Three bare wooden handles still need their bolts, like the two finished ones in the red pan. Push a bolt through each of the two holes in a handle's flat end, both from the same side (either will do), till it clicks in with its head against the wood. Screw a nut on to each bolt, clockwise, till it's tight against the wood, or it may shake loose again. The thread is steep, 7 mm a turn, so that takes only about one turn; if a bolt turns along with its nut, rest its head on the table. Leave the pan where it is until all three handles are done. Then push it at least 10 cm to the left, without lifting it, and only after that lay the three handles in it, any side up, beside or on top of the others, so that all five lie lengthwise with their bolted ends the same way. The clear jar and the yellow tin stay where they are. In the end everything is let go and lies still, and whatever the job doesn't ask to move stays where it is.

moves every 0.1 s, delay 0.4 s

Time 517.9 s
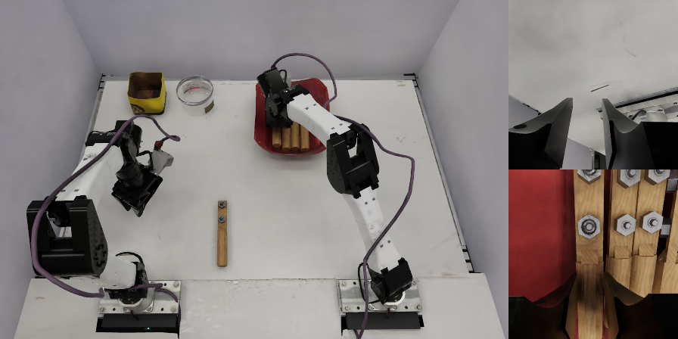C561 R516737422500585553600500500027 L419724343500600500586500449035

R503506496
R504492493
R505478491
R505465488
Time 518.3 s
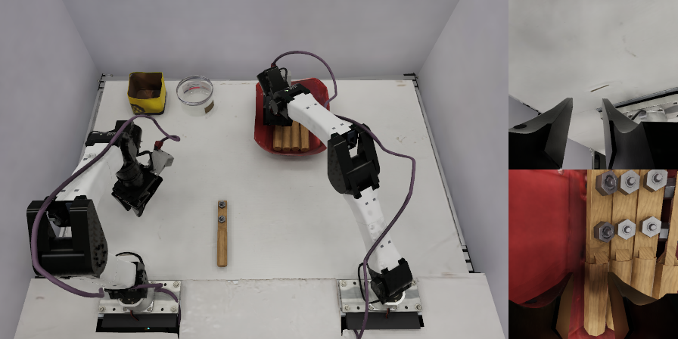C561 R516735423499583555600501500037 L419724343500600500586500449035

R504454487
R504450487
R504452484
R503459479496501498500
R502465475494500497500
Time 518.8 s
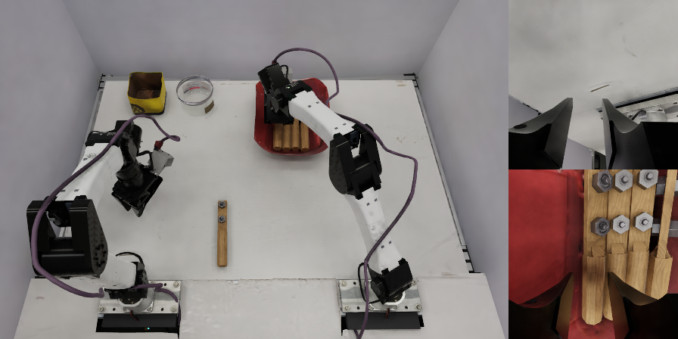C561 R517727422499583556600501499037 L419724343500600500586500449035

R495479464494500496508
R489490454494499496508
R484504447494499496507
R480511446495499497500
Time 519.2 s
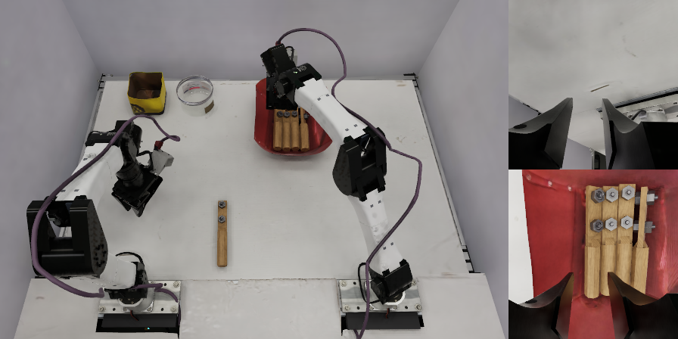C561 R517710421498581559600503499037 L419724343500600500586500449035

R479514453497500498500
R479516458
R479517461
R479516460500502500500
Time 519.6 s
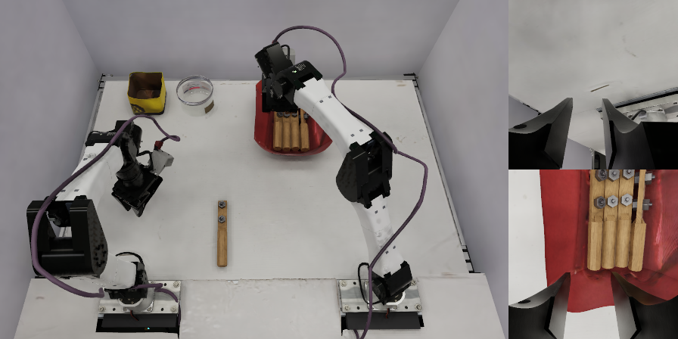C561 R514704408499583556600501501045 L419724343500600500586500449035

R479515459
R480514459501502499500
R480513460
R481514460501502499500
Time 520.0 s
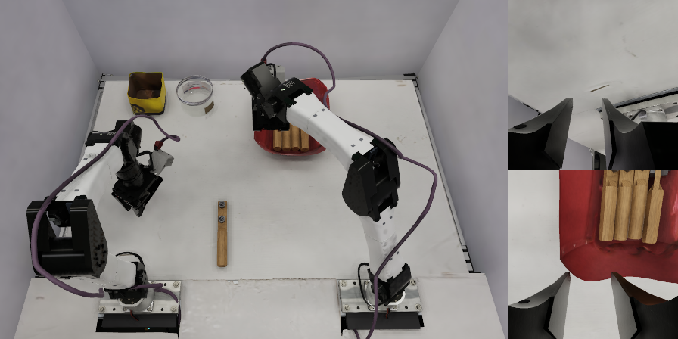C561 R506707393498583556600500503045 L419724343500600500586500449035

R483516459
R484517458
R484516458500502498500
R484517457500502497500
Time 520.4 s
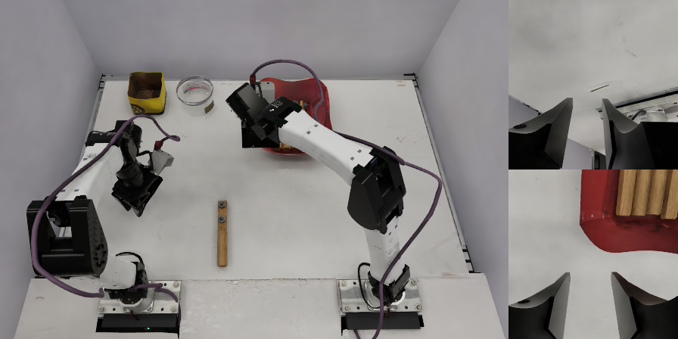C561 R500707382497582557600501504045 L419724343500600500586500449035

R486518457500502497500
R486518457500502496500
R489519457499503496500
R490518457499503495500
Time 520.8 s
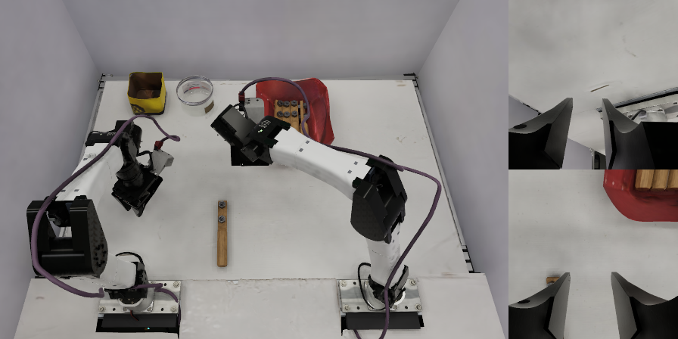C561 R493708370495581558600503505045 L419724343500600500586500449035

R493522456499503494500
R495525456499503493500
R496531457499503492500
R497538459499503491500
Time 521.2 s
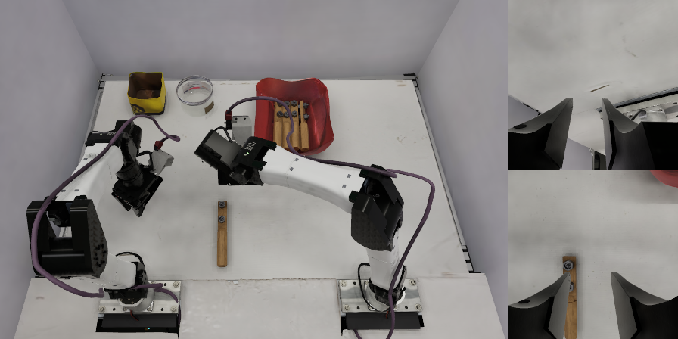C561 R485709358491580560600506507045 L419724343500600500586500449035

R499547463499503490500
R501555467499502489500
R506553477499502488500
R506553481499502489500
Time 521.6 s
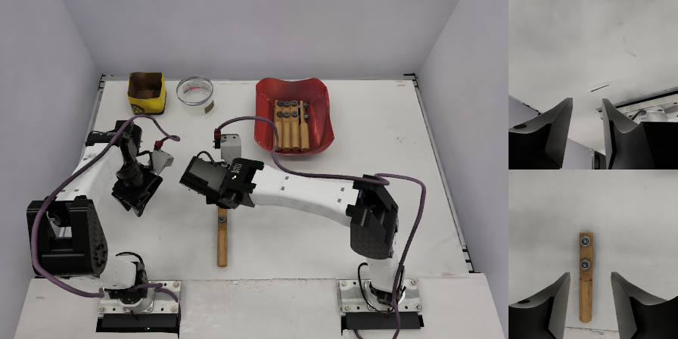C561 R478709345488579561599509507045 L419724343500600500586500449035

R504547484500502490500
R503545485501502491500
R504545484501501490500
R508545488500501490500
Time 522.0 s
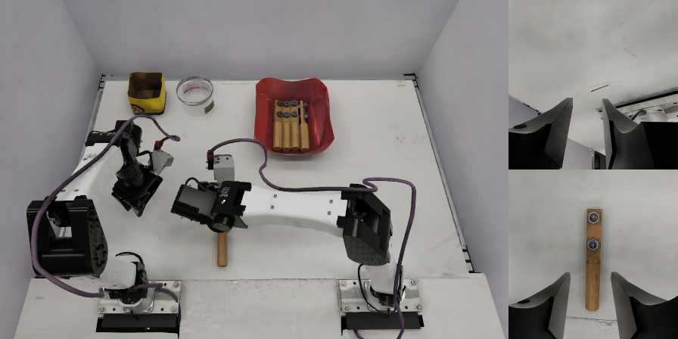C561 R476716337490579560599507508045 L419724343500600500586500449035

R510542492500502490500
R512541495500502490500
R512540496500501490500
R512541495500501489500
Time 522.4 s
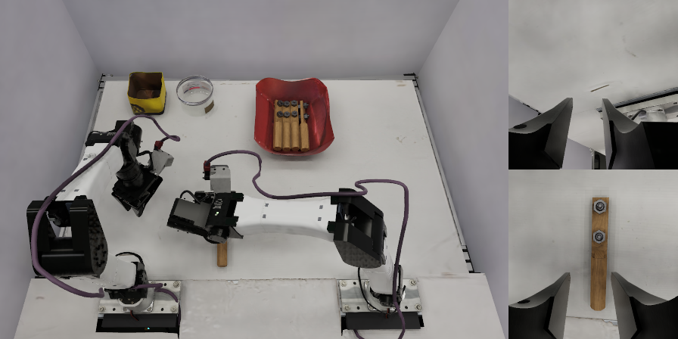C561 R473720333489579560599508507045 L419724343500600500586500449035

R512541494500500489500
R512539494500500489500
R513536494500500490500
R514533495500500490500
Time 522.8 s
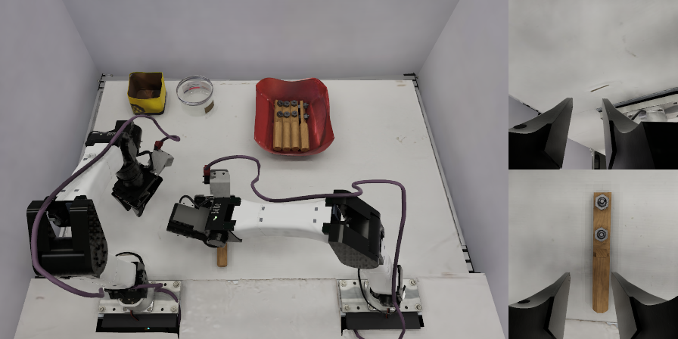C561 R473723333490579560599508506045 L419724343500600500586500449035

R514532496500501489500
R514530495500500489500
R514530495500500489500
R514527495500500490500
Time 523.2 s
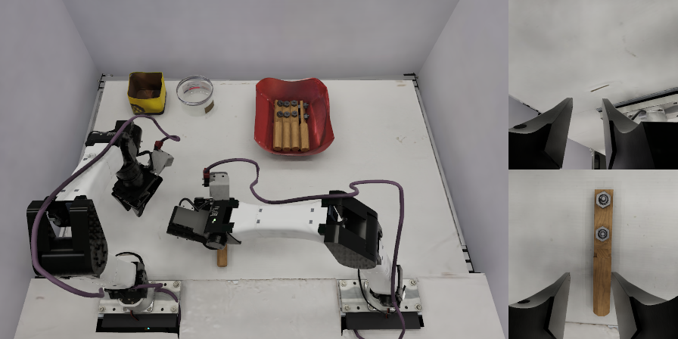C561 R473725332489579560599508506045 L419724343500600500586500449035

R512519497500500492500
R508508499500501496500
R504500501
R502498501
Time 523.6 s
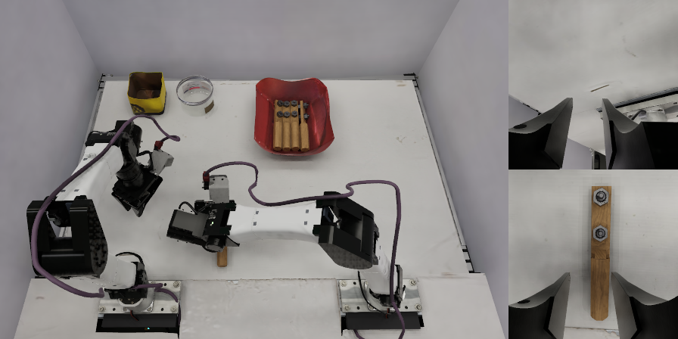C561 R474731332494579560600503506045 L419724343500600500586500449035

R501498501
R501498501
R500498501
R500498500
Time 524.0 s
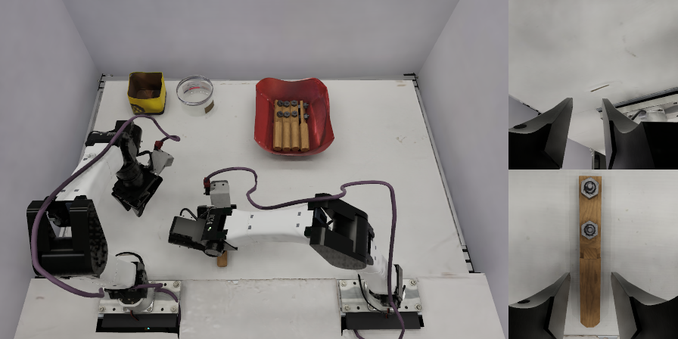C561 R476733331497580561600499506045 L419724343500600500586500449035

R500498500
R500498501
R500498501
R500498501
R500498500
R500498500
R499498500
R499498501
R499497500
R499497500
R499497500
R498502499
R497506497500501501500
R497511496
R497515496
R497518497
R496519497
R495519497
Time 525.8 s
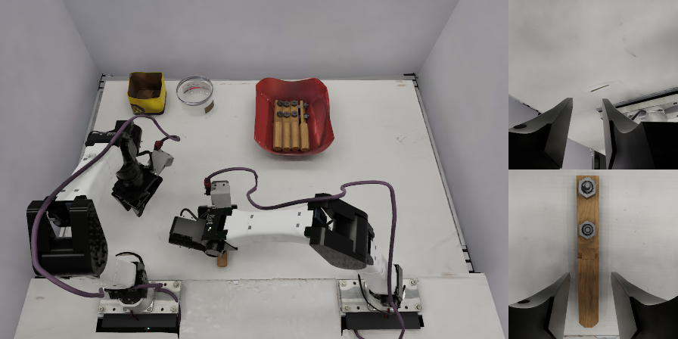C561 R476734331498580560600499505045 L419724343500600500586500449035

R496521497
R496522497
R497524497
R497523496
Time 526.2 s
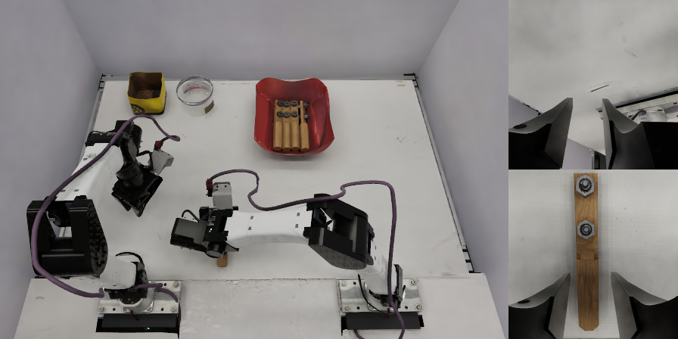C561 R477735331497580561600500504045 L419724343500600500586500449035

R498521496
R498518496
R498516496
R498516496
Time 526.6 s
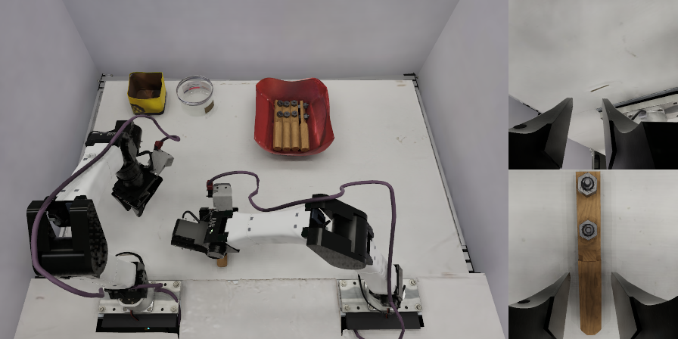C561 R476737331496579561600501504045 L419724343500600500586500449035

R499516496
R499514496
R499508497
R499502499
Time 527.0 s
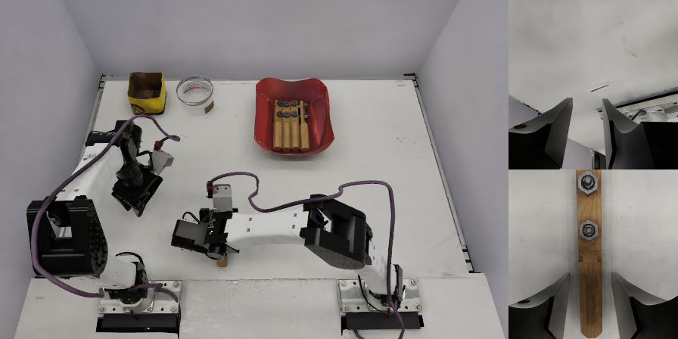C561 R476738331496579561600502504045 L419724343500600500586500449035

hold
R500498501
R500498501
R501498501
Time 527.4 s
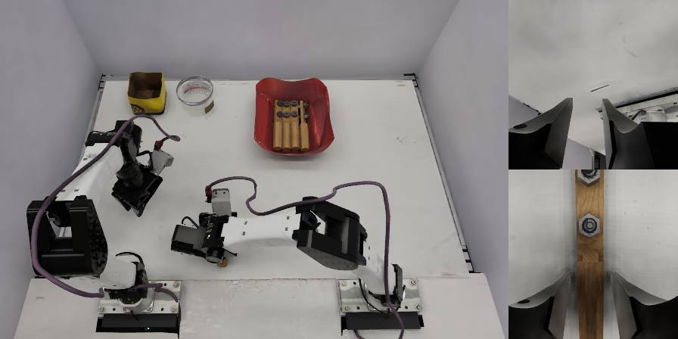C561 R476742330498580560600499505045 L419724343500600500586500449035

R501498501
R501498501
R501498501
R501498501
R501498501
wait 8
R500498501500500500460
R500498501500500500460
R500498501500500500466
R499499500500500500473
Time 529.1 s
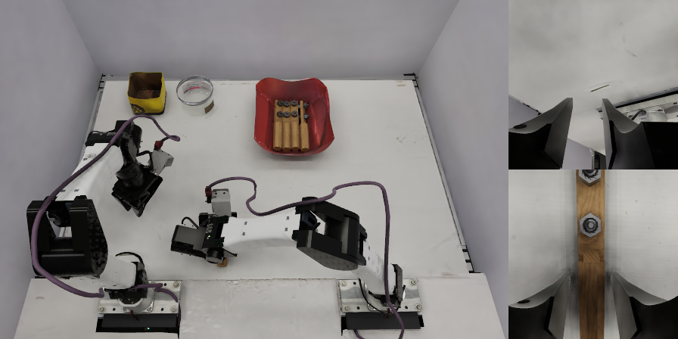C561 R476742330498580560600499505045 L419724343500600500586500449035

R499498500500500500473
R499498500500500500473
R499498501
R498498500
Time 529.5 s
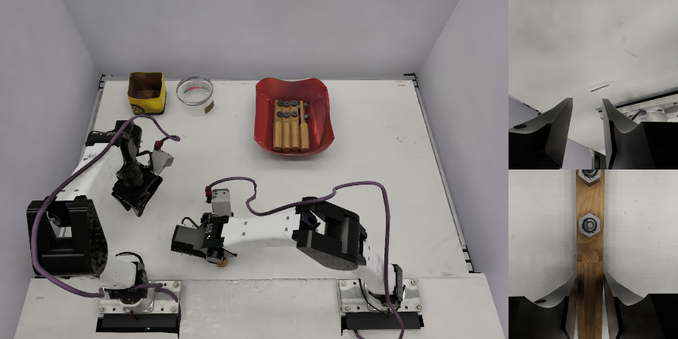C561 R476742330498580560600499505027 L419724343500600500586500449035

R498484500
R498469500
R498455504
R497444507501500503490
R500441513501500504490
R505444517
R511450523
R513454525500500500490
R514457525
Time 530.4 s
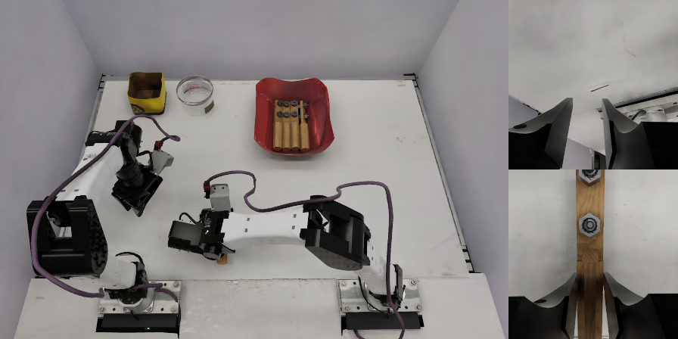C561 R476731330498580561600499505027 L419724343500600500586500449035

R513458525
R514462528
R515465531
R516473533499498502490
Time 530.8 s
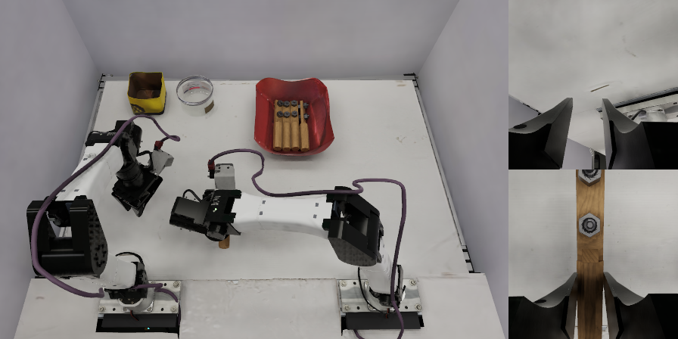C561 R481719338500579561600498502027 L419724343500600500586500449035

R515478535498497502490
R514484536499497503490
R512487537499496503490
R510489539500496505490
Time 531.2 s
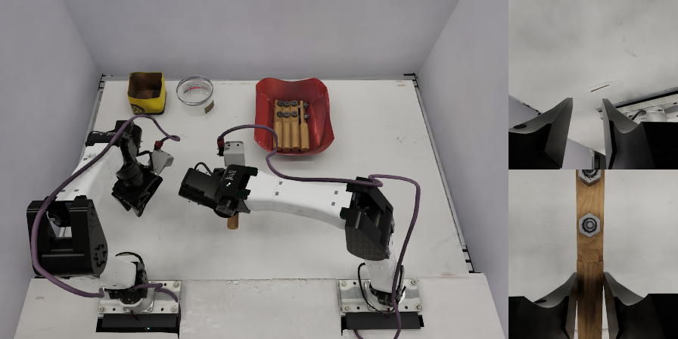C561 R487710348502579562600497500027 L419724343500600500586500449035

R509491539500495505490
R509493539500495506490
R509494539500495505490
R509495540501495505490
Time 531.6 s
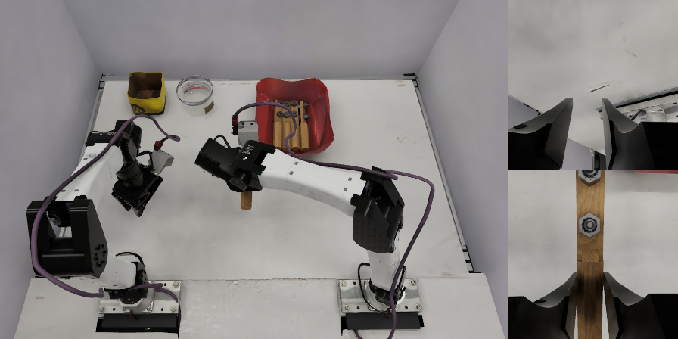C561 R496708360505580560600494498027 L419724343500600500586500449035

R509495540501495505490
R508495542501495506490
R507496543501495506490
R505496545502495506490
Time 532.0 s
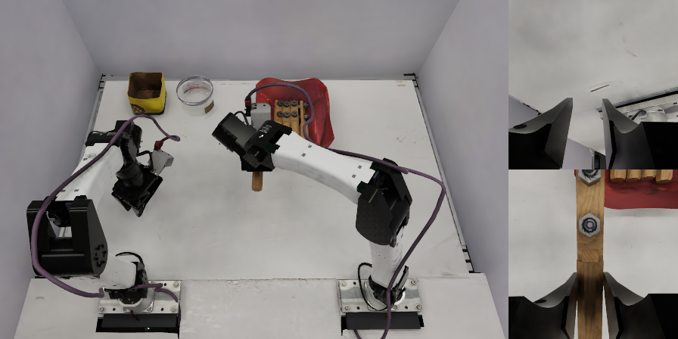C561 R503707372506580559600495497027 L419724343500600500586500449035

R503496548502495506490
R501498550502495506490
R502502550502495505490
R504504549502495505490
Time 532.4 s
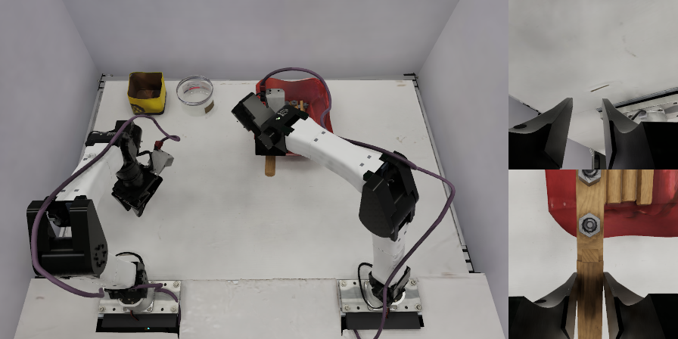C561 R512706383506581558600495496027 L419724343500600500586500449035

R504503549502494505490
R504501551502494505490
R504500552503495505490
R505500551502495505490
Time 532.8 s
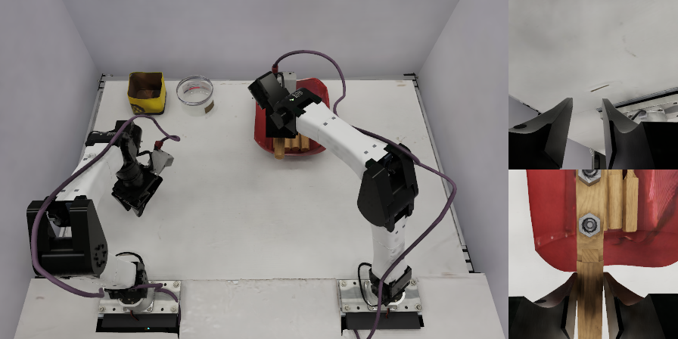C561 R518706395506581558600495495027 L419724343500600500586500449035

R507503548501495504490
R506512543501494504490
R506522538500494503490
R499536525500494503490
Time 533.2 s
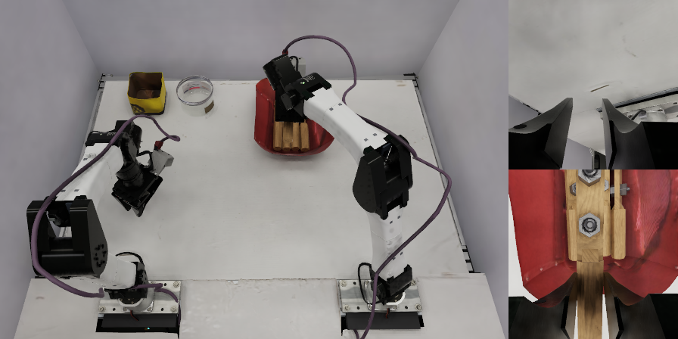C561 R524705409506580559600497495027 L419724343500600500586500449035

R491543521502494504490
R485544517503495505490
R484543514504495505490
R483534516505496506490
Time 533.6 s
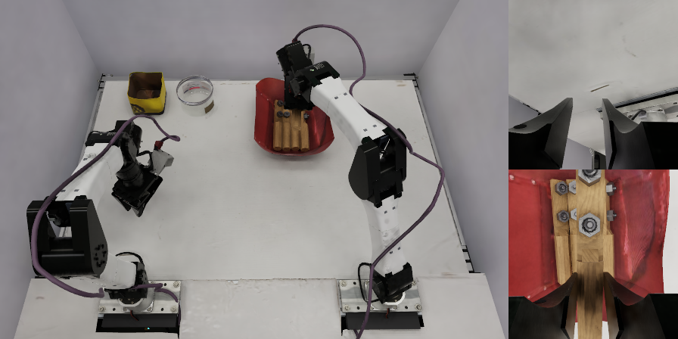C561 R531710418506582557600496495027 L419724343500600500586500449035

R483525516506496506490
R484521516505496506490
R484520514505496506490
R485522512503496505490
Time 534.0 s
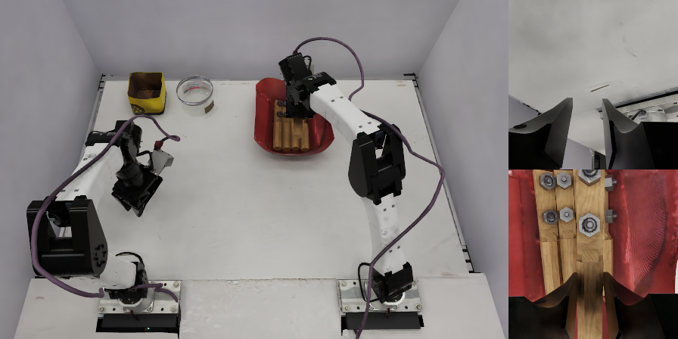C561 R532721418507583556600495495027 L419724343500600500586500449035

R487524510502496504490
R487522510502496504490
R487522510502496504490
R487523509502496504490
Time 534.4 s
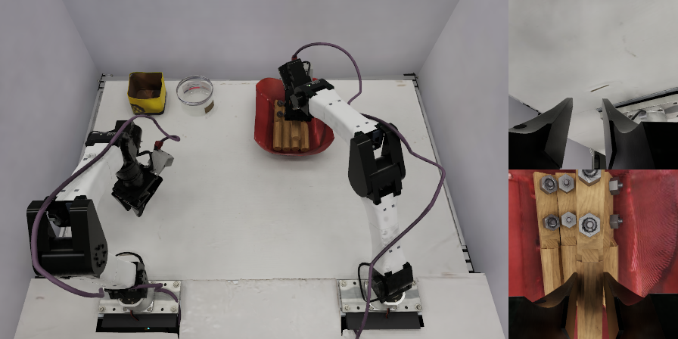C561 R531725420506581558600496495027 L419724343500600500586500449035

R487523509502496504490
R488521508502496504490
R488517508502496504490
R488514508502496504490
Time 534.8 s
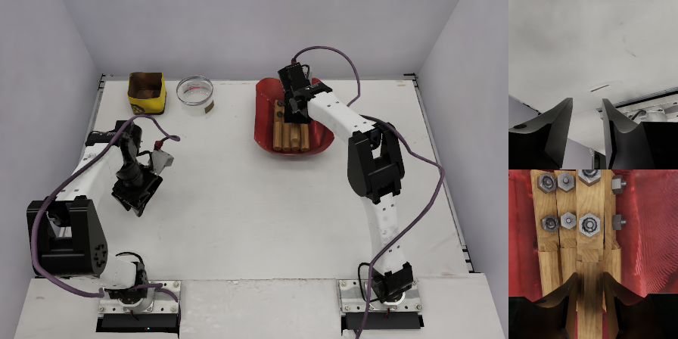C561 R531727420506581558600497495027 L419724343500600500586500449035

R487512509502496504490
R488512508502496504490
R489512507501496504490
R491508505501497503490
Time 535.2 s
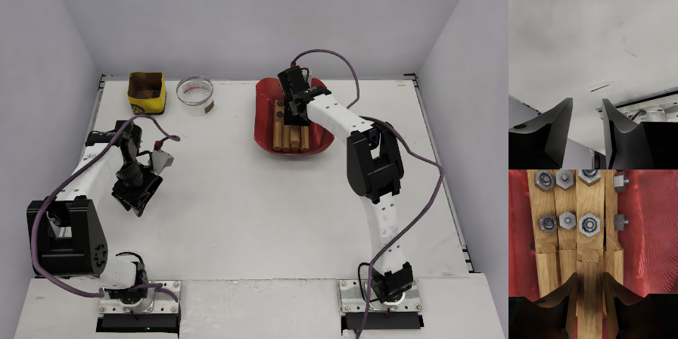C561 R531729420505581558600497495027 L419724343500600500586500449035

R494503503501498502490
R497503500
R499502498
R500501498
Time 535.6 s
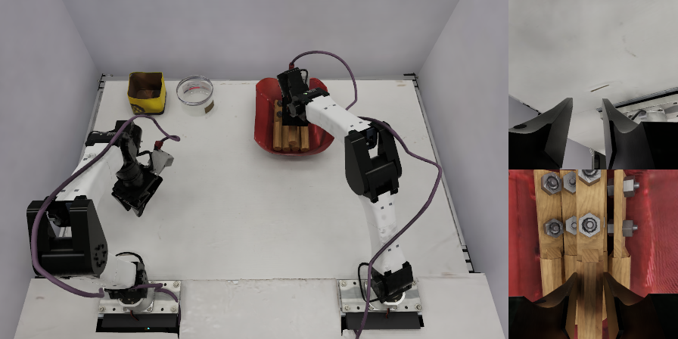C561 R529732422502580560600500498027 L419724343500600500586500449035

R500501498
R500501498
R501501498
R501501498
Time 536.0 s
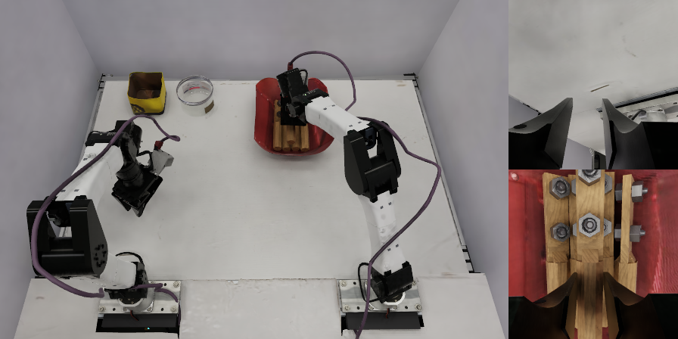C561 R528732423500580561600501499027 L419724343500600500586500449035

R501501498
R500501498
R501501498
R501501498
R501501498
R500501498
R500501498
R501501498
R501501498
R500501498
R501501498499500500514
R501501498499500500510
R500501498499500500510
hold
R498496503
R499496503
R499482500
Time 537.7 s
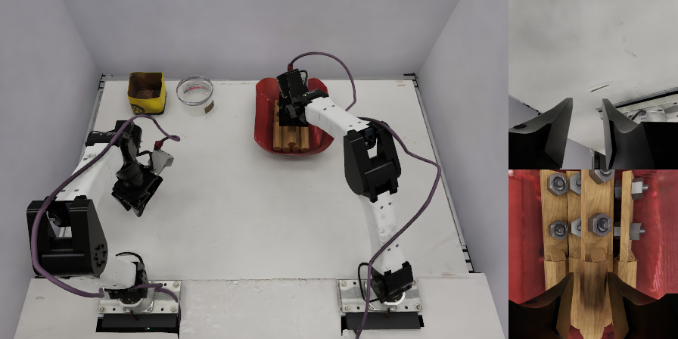C561 R528733421501581559600500499037 L419724343500600500586500449035

R499469497
R499456495
R497441495503500501500
R496427497506500503500
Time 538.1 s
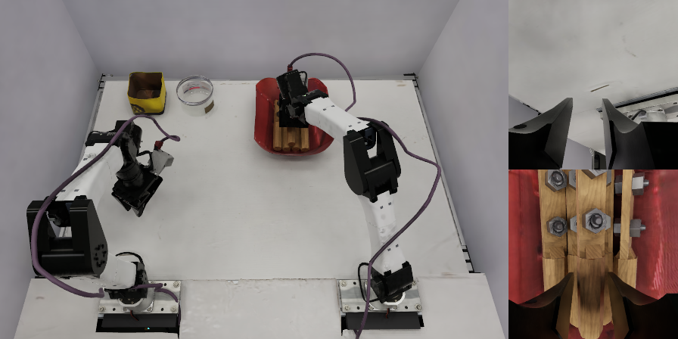C561 R528734421501581559600500499037 L419724343500600500586500449035

R497420497507501503500
R499420492508501503500
R500426488507502503500
R501436478510502502500
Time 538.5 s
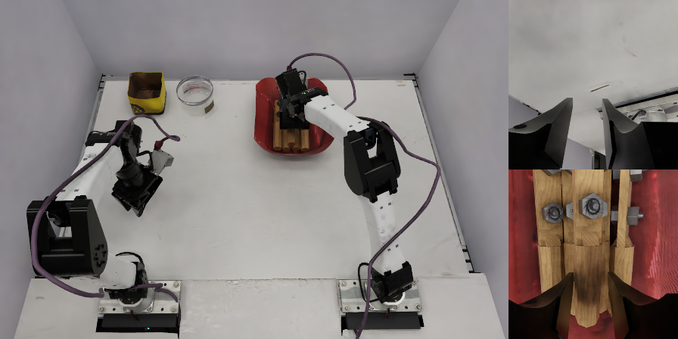C561 R528730418502584554600497500037 L419724343500600500586500449035

R502442473514502502500
R502452475516502501500
R502459484516503502500
R500466498516504503500
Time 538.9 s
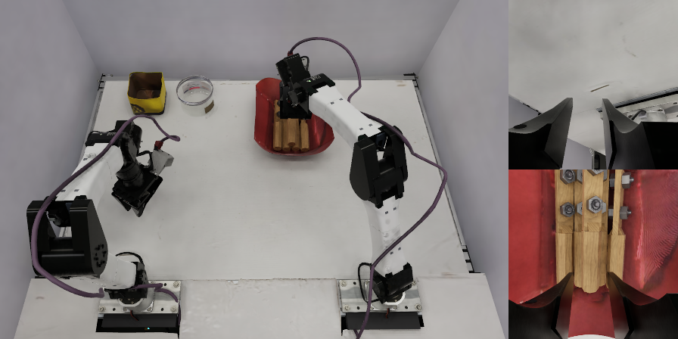C561 R527714415500582557600499501037 L419724343500600500586500449035

R502475502513504503500
R503479501511504502500
R502476500511504503500
R501472500512503503500
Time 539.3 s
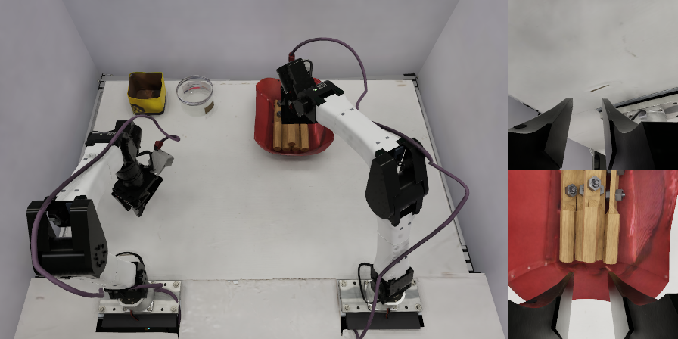C561 R527705405500577564600498503037 L419724343500600500586500449035

R501471500512503504500
R501472503511503503500
R501475505509503503500
R501479506508503503500
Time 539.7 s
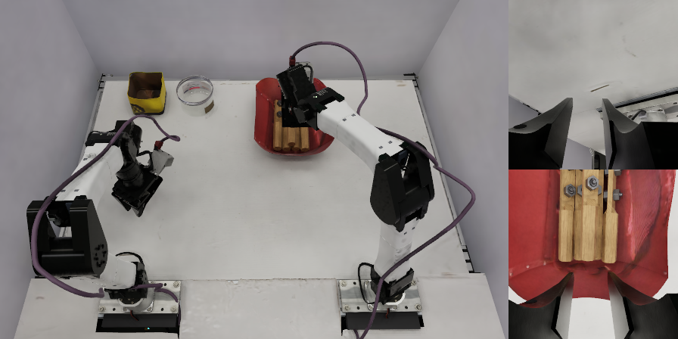C561 R528706403501575566600497502037 L419724343500600500586500449035

R501481505507503503500
R502481505507503503500
R502481505507503503500
R501482504506503502500
